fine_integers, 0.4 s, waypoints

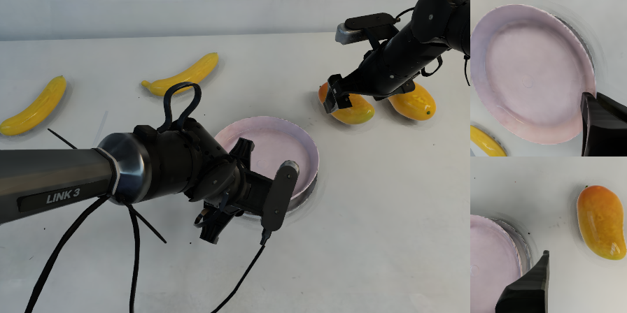R 495 -138 96, 35 26 -90, 38 -92 -11, 92. L 321 58 60, 37 -18 -91, -83 38 -41, 4. Camera 1 42 564, 62 3 -78, 1 -100 -4
49526,-13783,9620,-28395,-5283,-5914,9177,32075,5750,6048,-15574,24222,-5287,366

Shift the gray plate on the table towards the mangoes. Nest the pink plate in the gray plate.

52846,-15306,9850,-28655,-6757,-6839,9204,32056,5786,5149,-15408,24279,-5124,0
